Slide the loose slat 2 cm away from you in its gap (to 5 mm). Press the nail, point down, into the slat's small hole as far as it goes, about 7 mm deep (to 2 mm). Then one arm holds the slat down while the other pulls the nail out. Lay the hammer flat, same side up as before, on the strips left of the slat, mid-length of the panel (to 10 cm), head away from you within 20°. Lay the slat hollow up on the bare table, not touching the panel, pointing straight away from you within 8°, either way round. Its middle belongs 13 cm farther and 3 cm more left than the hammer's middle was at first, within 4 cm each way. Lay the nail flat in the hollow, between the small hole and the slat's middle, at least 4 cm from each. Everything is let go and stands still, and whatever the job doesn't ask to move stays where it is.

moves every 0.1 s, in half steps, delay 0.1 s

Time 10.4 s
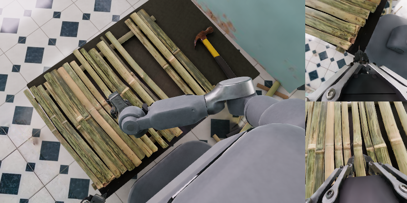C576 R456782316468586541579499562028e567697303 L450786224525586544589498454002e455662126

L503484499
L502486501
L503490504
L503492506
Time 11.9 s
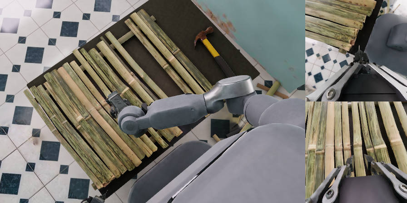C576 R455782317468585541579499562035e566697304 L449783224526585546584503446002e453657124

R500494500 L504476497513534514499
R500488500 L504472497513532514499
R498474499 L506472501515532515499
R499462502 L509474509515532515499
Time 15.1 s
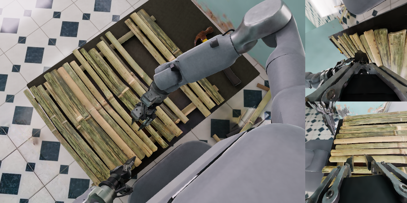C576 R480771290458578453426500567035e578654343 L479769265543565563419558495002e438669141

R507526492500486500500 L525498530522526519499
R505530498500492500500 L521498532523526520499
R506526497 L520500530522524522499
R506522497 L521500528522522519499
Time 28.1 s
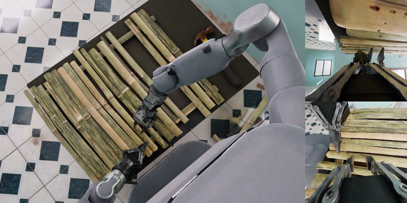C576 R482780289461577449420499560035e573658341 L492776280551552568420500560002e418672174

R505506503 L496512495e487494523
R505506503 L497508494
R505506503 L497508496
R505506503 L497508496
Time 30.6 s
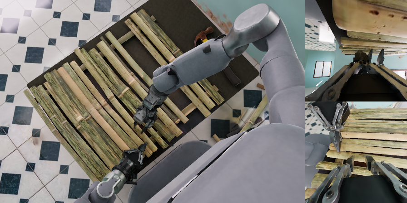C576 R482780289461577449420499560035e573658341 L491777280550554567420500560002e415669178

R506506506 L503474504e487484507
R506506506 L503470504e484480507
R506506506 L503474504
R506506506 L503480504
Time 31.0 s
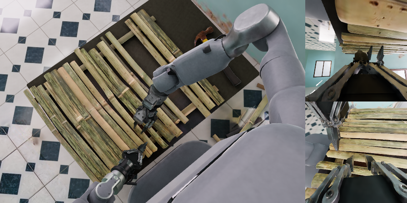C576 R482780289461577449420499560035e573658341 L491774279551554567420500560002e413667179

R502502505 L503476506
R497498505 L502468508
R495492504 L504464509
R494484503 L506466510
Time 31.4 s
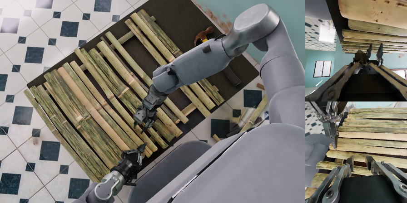C576 R482780289461577449420499560035e573658341 L491771279550555567420500560002e412665178

R495480502 L506472510e491486509
R492474498 L506478510e490488513
R490472492 L504482509
R490472492 L509480509
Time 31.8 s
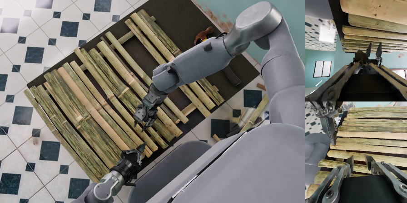C576 R483778290463579451420500561035e574656342 L491769279550555567420500560002e410662178

R490476494 L506480510
R490482494 L504484509
R490486494 L502486508
R490486494 L504488509
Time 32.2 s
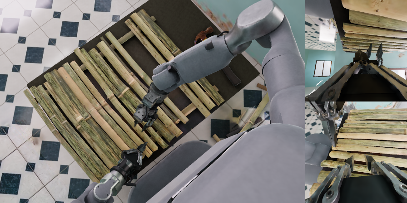C576 R483776290463579451420500560035e575655342 L491768279551554567420501560002e410662178

R490488494 L502488508
R490488494 L502490508
R491490495 L501492507
R493494496 L500496504
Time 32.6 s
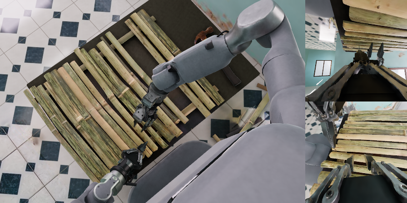C576 R482775290462578450420500560035e575655343 L492767279551554567420501560002e410662178

R497496498
hold
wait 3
R503490504500500500515 L503500502494496494499
R509482509500500500515 L507500504486492488499
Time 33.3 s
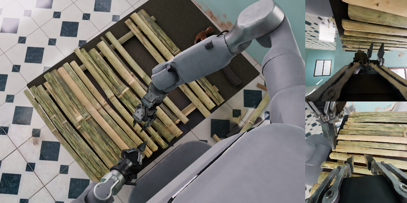C576 R482774289462578450420500560037e575655343 L491766280551554568419501559002e410662179

R523474529500506500511 L514502508481488480499
R534470542500512500500 L518500512478484478499
R544476552500522500500 L523504515476484477499
R547484559502528501500 L531502515478484478499
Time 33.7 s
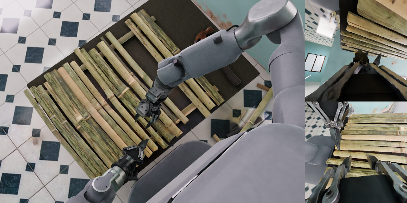C576 R486769294459577452423500564050e582651343 L493767282551556565415521549002e411663180

R540494543501520498500 L522502510484490487499
R542500540500522500500 L520502509484490487499
R544502548500530500500e572492478 L524504514480486482499
R547508542499526497500e563494478 L525502512485490485499
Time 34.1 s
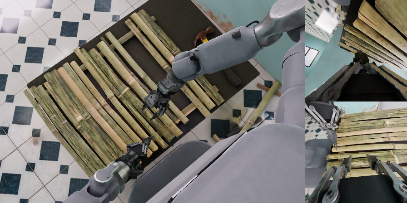C576 R493767304450577460435498576050e594646342 L497768285552558563414537536002e412666182

R544506540498526499500 L522502510484490487499
R545504550500530500500 L523506513479486484499
R545506543501524498500 L520502513484488487499
R544506540500526500500 L521504512484488487499
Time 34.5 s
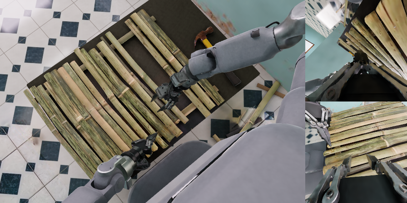C576 R501767313444577470451499587050e606644338 L501768288553560560417550523002e414669185

R546504549500532500500 L523508513479484484499
R548508541499524497500 L521504512484490487499
R544504540500524500500 L519504511484488487499
R547504551500530500500 L520506513479484484499
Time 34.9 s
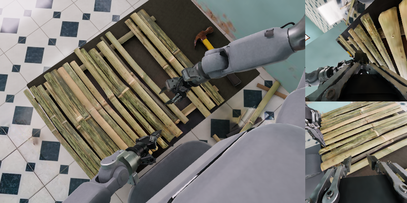C576 R508767321439576480468499595050e613641335 L505769291553562558421561508002e416673187

R548508541499524497500 L522504510484490489499
R546506541501524498500 L518504512484488489499
R549504552500530500500 L522506514478484486499e522526505
R546506541501524498500e530492480 L521504512484488489499
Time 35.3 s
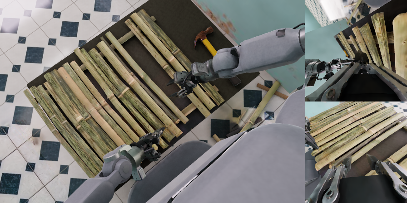C576 R515767330435576492487499599050e619638332 L509770294553564555427568491002e418676189

R547508542501526498500e528492479 L520504513484486487499
R551506552500532500500 L523508513479484484499
R548508541499524497500 L521504512484488489499
R547508542501524498500 L516504511484488489499
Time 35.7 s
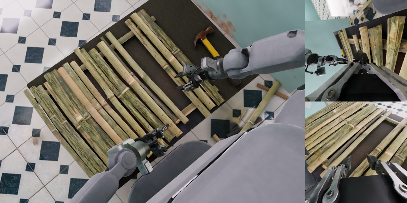C576 R523768338435576504506499600050e624636329 L513770297554566553436573475002e422681191

R551506556501530498500 L523506513478484486499
R551508544500524496500 L520506513485486489499
R548506545501524498500 L520504513485486489499
R551504552500530500500 L521508512477482487499
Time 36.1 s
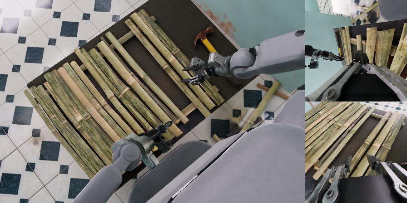C576 R530768347436576516524500597050e626634327 L517771299555567550446574459002e425684193

R549508543501524498500 L519502515484486489499
R548506545502524497500 L517502514485486489499
R553506553501530498500 L519508515479482488499
R546504544501524498500 L523504513484486489499
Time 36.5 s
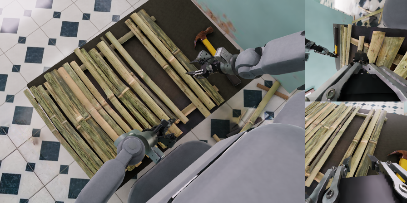C576 R537768356440575528542500591050e627633326 L521772302555569547458571444002e429688196

R549506543501524498500 L518504512484486489499
R553504553501530498500 L518508512479482488499
R549506543501524498500 L519504515484486491499
R546504544501524498500 L519506511483486490499
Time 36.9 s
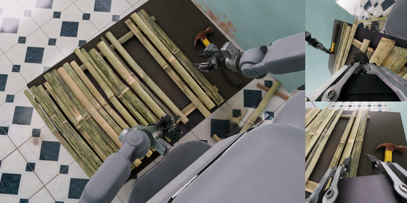C576 R545769365446575538558500581050e628632325 L526772304555571544471566431002e434692199

R555504554499530497500 L520510509479480488499
R546502544501524498500 L521508507484484491499
R547504547501524498500 L522512501483486490499
R556508552501530498500 L525514500477480487499
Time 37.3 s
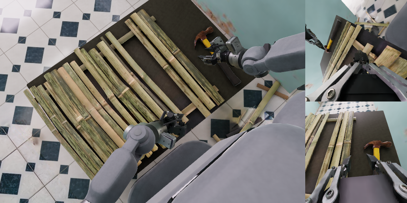C576 R552769374454575547572501569050e629631325 L530773306556572541484558420002e439695201

R543504542501522498500e507508492 L518510501484484491499
R531516531501518498500e503516495 L523514497483484490499
R535526536501522498500 L526520494475478488499
R527534529499514497500 L536520493474476485499
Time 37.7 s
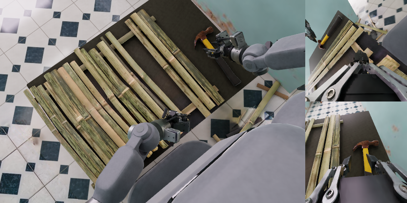C576 R559770382462575555583501556050e629633324 L534775305556574538500546411002e445698201

R515534522499508497500 L534520492474474485499
R509530512 L532522492473474487499
R507522504 L529520493475478488499
R509512500 L518514496483486493499
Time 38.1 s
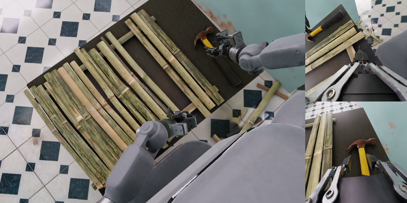C576 R561776386466575556586500551050e626638325 L541779304556575534520528406002e453702201

R507508499 L511516497485486494499
R508506498 L512516495483484493499
R508504498 L512516495483484493499
R508504498 L509512496489490496499
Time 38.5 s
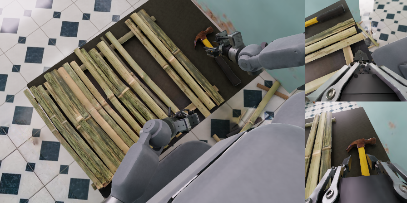C576 R561776386466575557586500551050e626639326 L544781304556576532532516406002e459704201

R508504498 L505512496485486494499
R507504499 L505516496480478491499e516504504
R506502501 L504514497483484493499e510502506
L501512498489490496499
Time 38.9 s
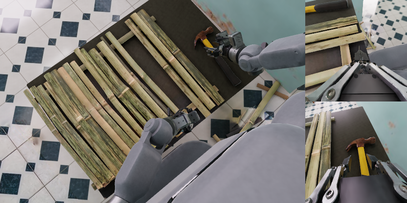C576 R561777386466575557586500551050e626639326 L545783303557577530543503410002e462705202

L500508500489490496499
L501508498494494499499
L504504497
L502502497
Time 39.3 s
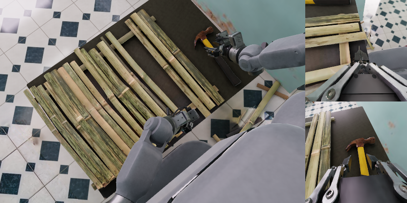C576 R561777386467575557586500551050e626639326 L545784303557577528547498412002e464705202

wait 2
R501506503 L501506498
R502512508502498501500 L501508498
R502520513 L501512498
R503524511500496500500 L503514499
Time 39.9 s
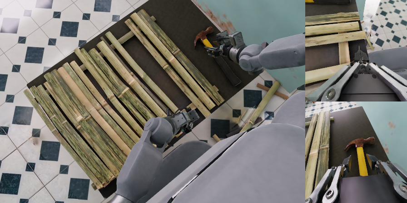C576 R562778387466575557586500552050e625640326 L545785303556578528548498412002e464705202

R500520512 L503514499498500499499
R501516510 L502510497
R500514504 L501506498
R499514502 L501506498
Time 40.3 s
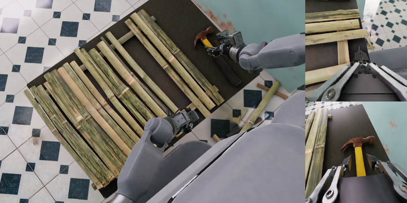C576 R563782390465575556585500553050e624643326 L545787303556578528548497412002e464705203

R499516502 L503508499e487496507
R498512503 L503504499e487496507
R497508501 L497506498
R497508501 L496506500
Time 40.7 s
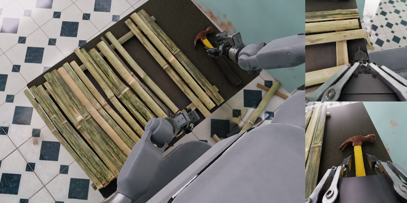C576 R563784390465575556585500553050e623645326 L546788303557577528548497412002e463705203

R497506498 L497504501
R497502498
L497504501
hold
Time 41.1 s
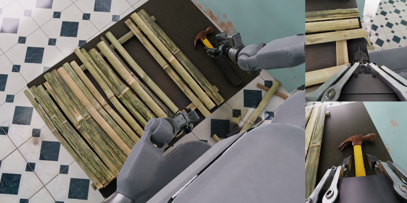C576 R563785390465575556585500553050e622646327 L546788303557577528548497412002e463705203

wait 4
R498500499500498500460 L498502499500498500514
R498500499500498500460 L498502499500498500509
R500500500500500500460 L499502497500500500506
R500500500500500500476 L502502492
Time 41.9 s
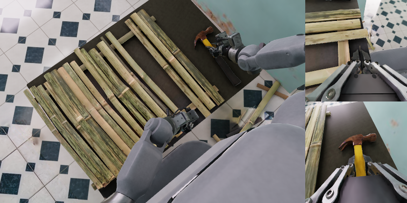C576 R563785390465575556585500553025e622646327 L546788304557577529548497413009e463705204

R500500500500500500476 L502502492
R500500500500500500476 L502502492
L501502494
L501502494
L500502496
L500502496
L500498496
L497496496
R500486500 L494480499
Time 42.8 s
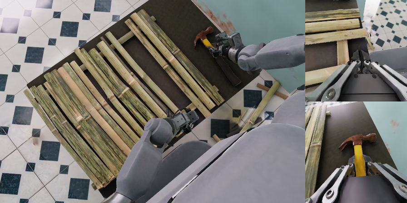C576 R563785390465575556585500553025e623645327 L546788303557577529548497412009e463705203

R500472500 L491466500
R502448505 L489444508
R500426516 L488430514
R497430517 L489434519
